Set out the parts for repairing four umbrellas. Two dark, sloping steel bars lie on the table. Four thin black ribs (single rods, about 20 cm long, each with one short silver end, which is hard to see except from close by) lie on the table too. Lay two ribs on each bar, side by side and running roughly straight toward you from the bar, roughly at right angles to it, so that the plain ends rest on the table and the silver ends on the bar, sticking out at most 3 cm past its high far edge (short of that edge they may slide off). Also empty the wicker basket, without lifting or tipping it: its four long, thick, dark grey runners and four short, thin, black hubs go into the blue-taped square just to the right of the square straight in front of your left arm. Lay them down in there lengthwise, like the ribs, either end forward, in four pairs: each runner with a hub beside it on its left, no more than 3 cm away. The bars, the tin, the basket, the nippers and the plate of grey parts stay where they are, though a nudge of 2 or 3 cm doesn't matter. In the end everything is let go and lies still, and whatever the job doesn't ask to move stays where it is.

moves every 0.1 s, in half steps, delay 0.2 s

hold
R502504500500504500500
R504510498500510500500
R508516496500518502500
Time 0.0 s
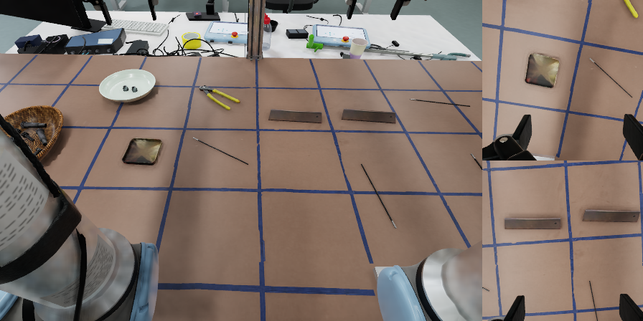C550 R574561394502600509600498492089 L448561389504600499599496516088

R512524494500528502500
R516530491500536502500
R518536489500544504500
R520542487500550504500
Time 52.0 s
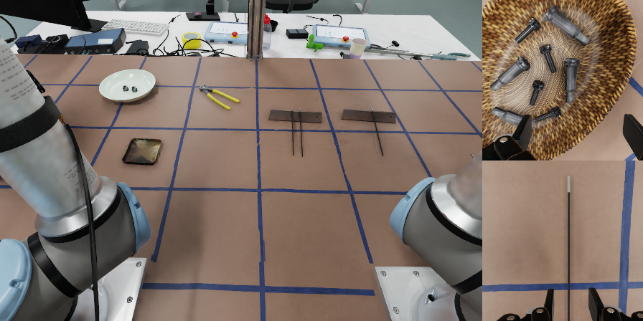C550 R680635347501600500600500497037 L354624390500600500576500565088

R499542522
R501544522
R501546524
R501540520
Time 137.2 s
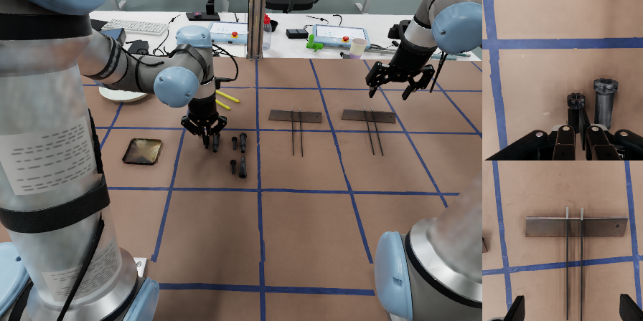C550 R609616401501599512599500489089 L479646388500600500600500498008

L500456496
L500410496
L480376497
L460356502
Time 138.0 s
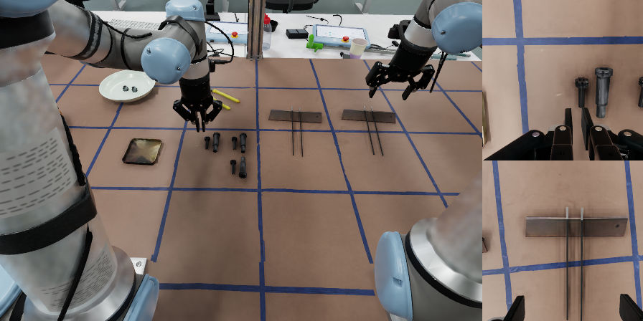C550 R609616401501599512599500489089 L474629387500600500600500498013

L466470499500500500505
L482484501
L492490500
L496494500
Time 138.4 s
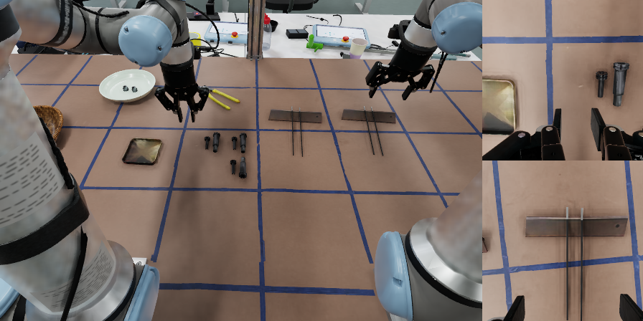C550 R609616401501599512599500489089 L467623387500600499600500498032

L498496500
hold
hold
hold
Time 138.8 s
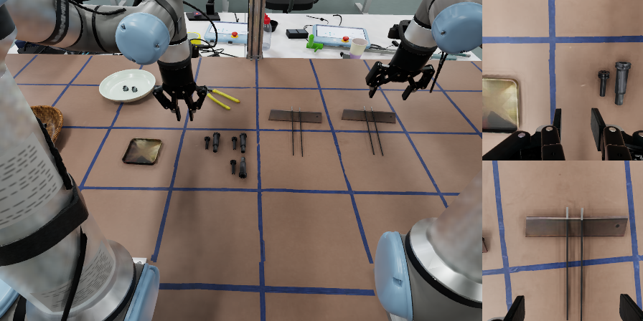C550 R609616401501599512599500489089 L466622387500600500600500498032

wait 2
L488502510500494500500
L449504538500476500500
L389508577500450500500
L312512614500418500500
L231518641500388500500
L268516613500406500500
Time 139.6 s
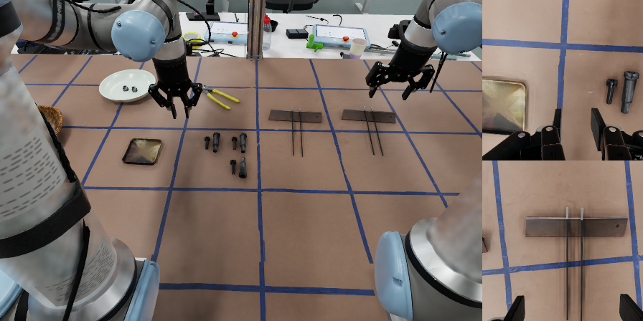C550 R609616401501599512599500489089 L459622393500600500599500511032

L208522612500388500500
L279518575500416500500
L213524570500396500500
L278520547500422500500
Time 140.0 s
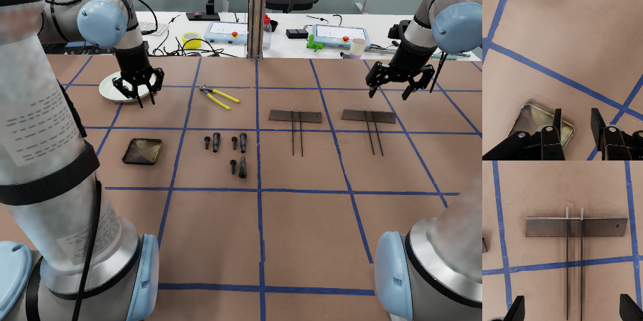C550 R609616401501599512599500489089 L427624408500600500585500552032

L207528536500400500500
L275522521500422500500
L212530504500404500500
L280524497500426500500
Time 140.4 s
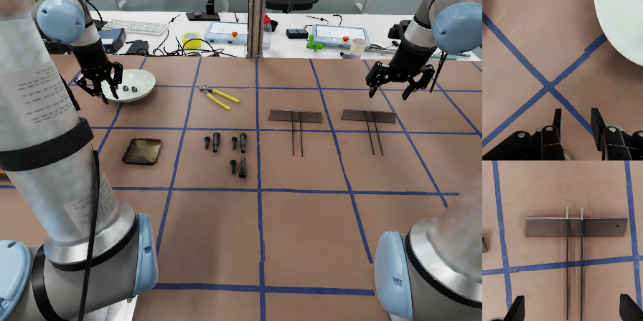C550 R609616401501599512599500489089 L396627414500600500560500580032

L233530477500412500500
L299524478500434500500
L272528461500424498500
L278528451500426498500
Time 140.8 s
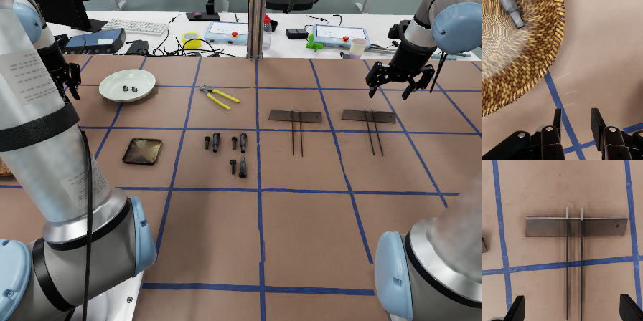C550 R609616401501599512599500489089 L367629413500600500529500596032

L308524450500436498500
L362518459500454498500
L415512473498472500500
L455508484498486500500
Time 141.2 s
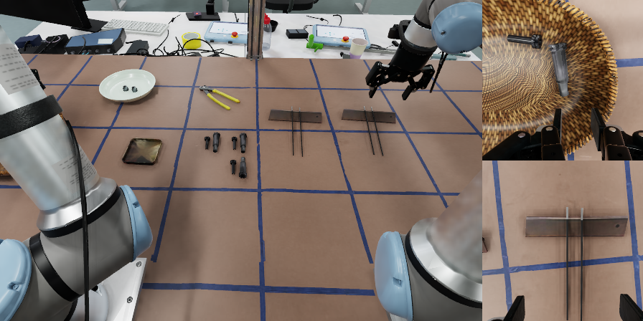C550 R609616401501599512599500489089 L342632408500600500501500600032

L480506493498492500500
L490504494
L496504498
L498504498
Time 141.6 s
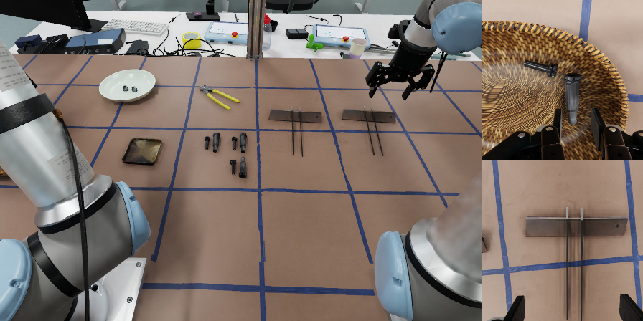C550 R609616401501599512599500489089 L337633407500600500495500600032

hold
hold
hold
hold
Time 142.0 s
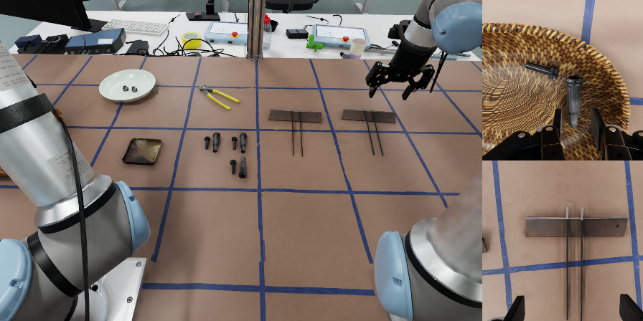C550 R609616401501599512599500489089 L337633406500600499494501600032

hold
L502510500
L502522500
L502534500
L502544500
L502542500
L502544500
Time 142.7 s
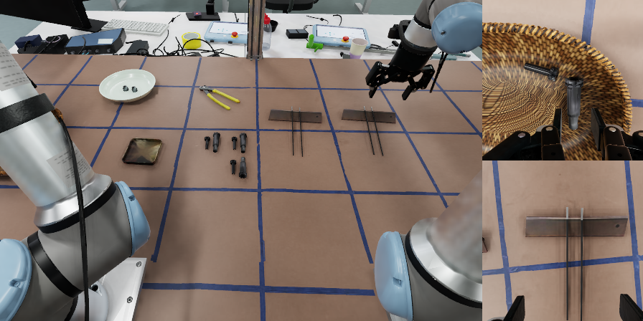C550 R609616401501599512599500489089 L337636406500600499494501600032

L502546500
L502548500
L502546500
L502538500
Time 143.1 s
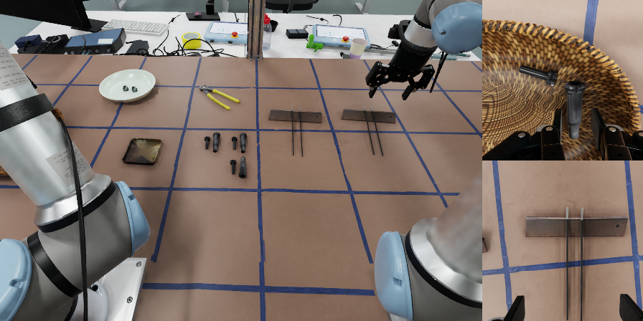C550 R609616401501599512599500489089 L337642406500600499494501600032

L502528500
L502520500500500500468
L502512500500500500468
L502508498500500500468
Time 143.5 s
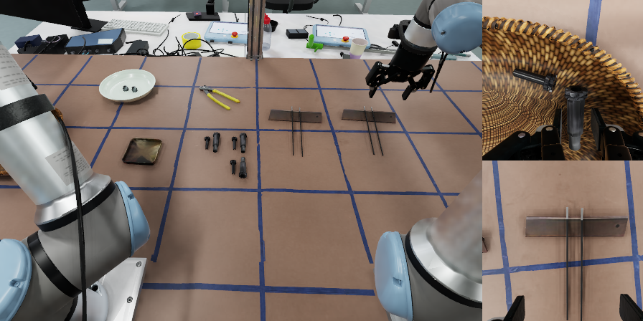C550 R609616401501599512599500489089 L337645406500600499494501600032

L502504498
L502456500500500500482
L502408500500500500483
L524368493500500500483
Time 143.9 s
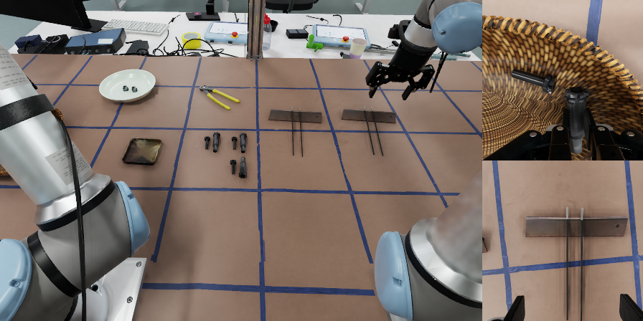C550 R609616401501599512599500489089 L337646406500600500494500600017

L544340490
L579342479
L571380481
L593390474
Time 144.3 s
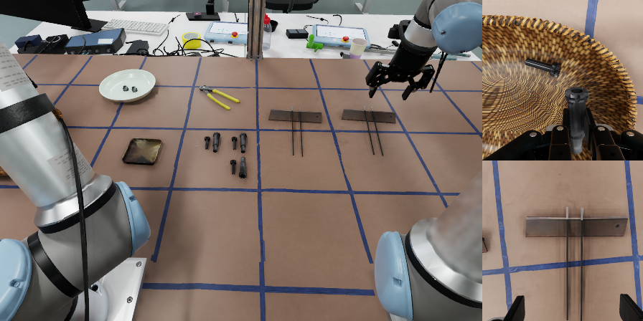C550 R609616401501599512599500489089 L340631405500600499494501600017

L573428479
L553450484
L532472491
L518484493
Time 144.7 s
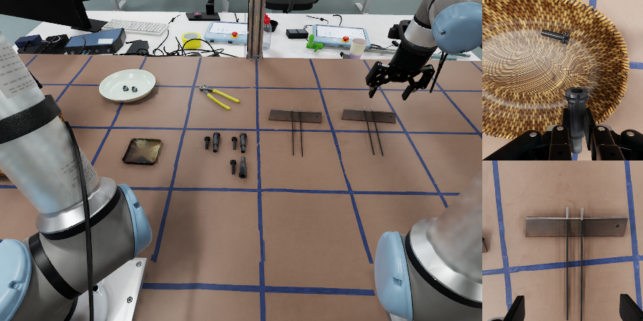C550 R609616401501599512599500489089 L349619403500600499494501600017

L508492498
L506494498
L502496500
hold
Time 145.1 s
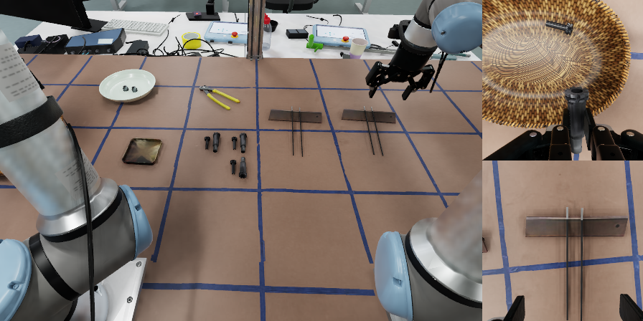C550 R609616401501599512599500489089 L351617402500600499494501600017

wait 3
L512504506500504500490
L553508516500516500490
L613518527500534500490
L688528537500558500490
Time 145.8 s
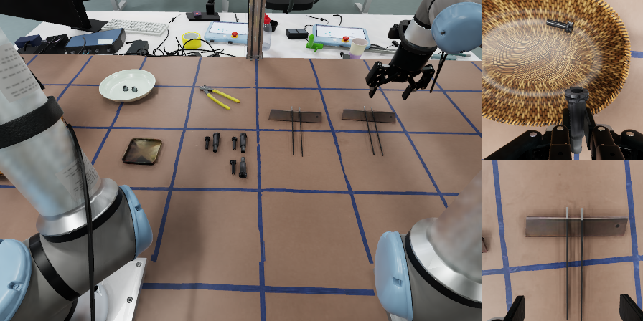C550 R609616401501599512599500489089 L352617403500600499495500600017

L760538538500580500490
L721532529500568500490
L767540515500582500490
L700530504500560500490
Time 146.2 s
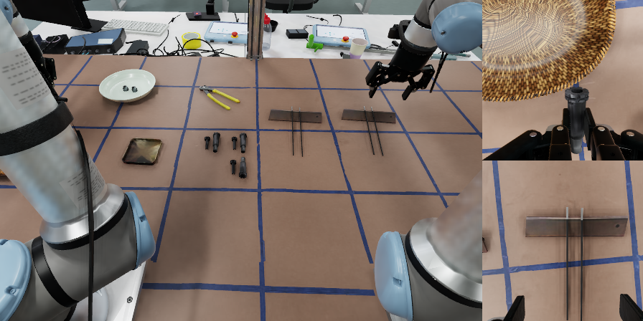C550 R609616401501599512599500489089 L376620407500600499520501598017

L754538486500578500490
L803544458500596500490
L753538458500580500490
L789544426500596500490
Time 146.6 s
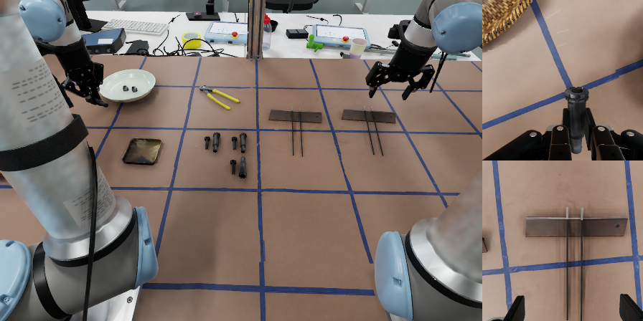C550 R609616401501599512599500489089 L409625407500600499553501585017

L710532438500570500490
L742540406500586500490
L761544373500596500490
L710536390500578500490
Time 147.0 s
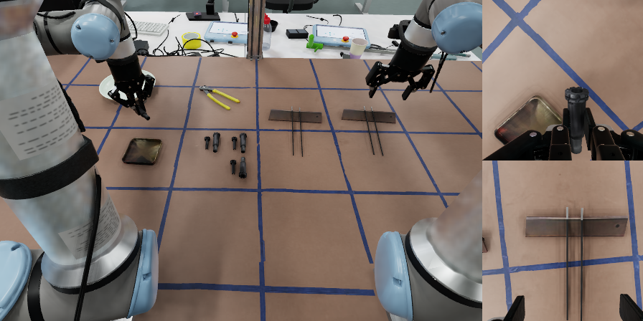C550 R609616401501599512599500489089 L436629400500600500576500565017

L717538363500586500490
L704538350500586500490
L655530378500568500490
L643530372500566500490
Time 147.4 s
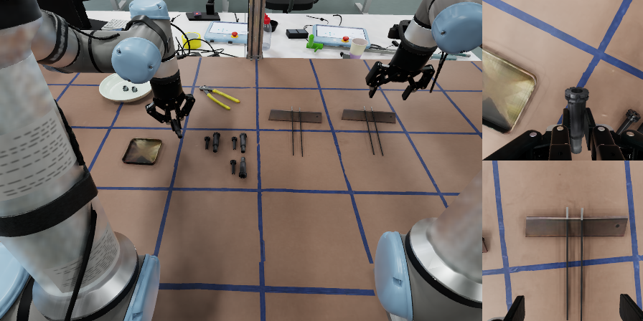C550 R609616401501599512599500489089 L464634385500600500594500534017

L617526383500558500490
L592522402500548500490
L563514429500534500490
L538510456500520500490
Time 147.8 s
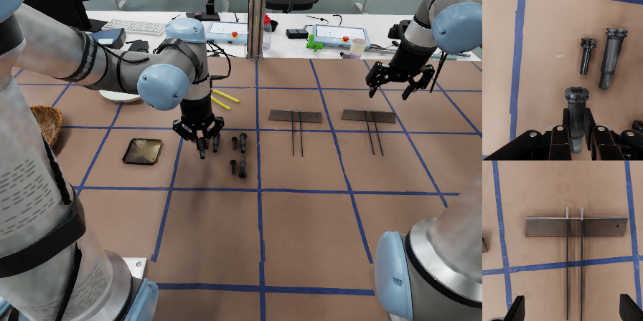C550 R609616401501599512599500489089 L481637371500600500600500507017

L519504477500512500490
L510502488
L504502494
hold
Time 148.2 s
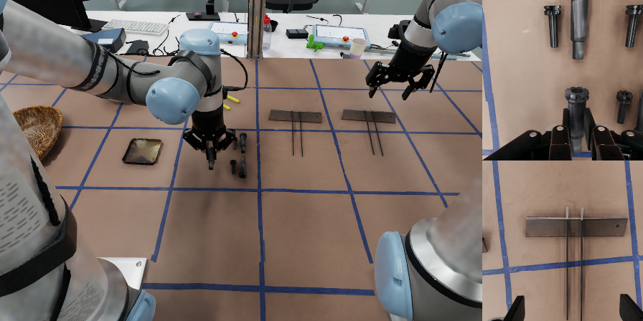C550 R609616401501599512599500489089 L485638365500600500600500499017

hold
hold
hold
hold
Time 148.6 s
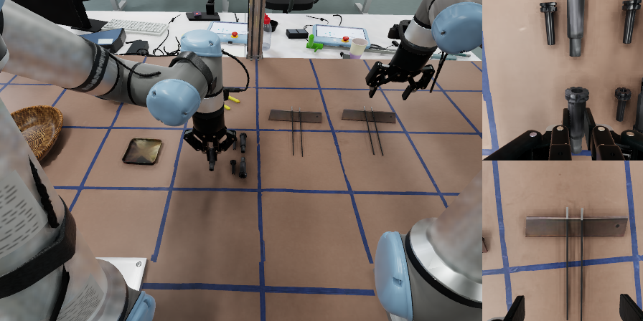C550 R609616401501599512599500489089 L486639365500600500600500498017

hold
L500512502
L500524502
L500536502
L498544500
L498546500
L498538500
L498530500
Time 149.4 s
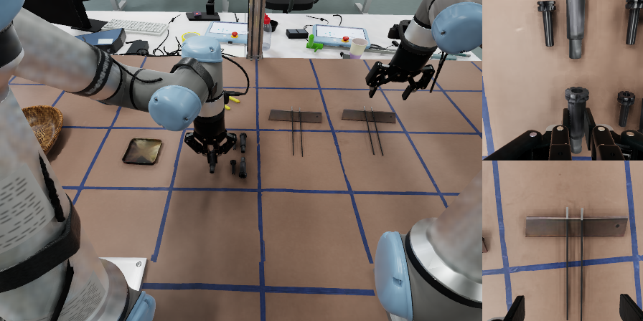C550 R609616401501599512599500489089 L486643365500600500600500498017

L500520500500498500514
L500512500500498500507
L500508500500498500507
L500504500500500500507
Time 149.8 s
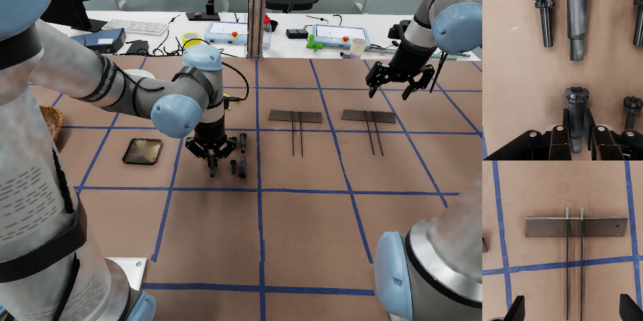C550 R609616401501599512599500489089 L486646365500600500600500498017

L500456498
L500408498
L480374503
L460356508
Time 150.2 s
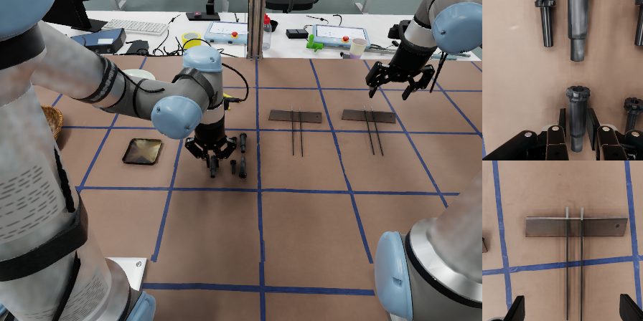C550 R609616401501599512599500489089 L485644365500600500600500498024

L430368513
L409384516
L422418513
L444446508
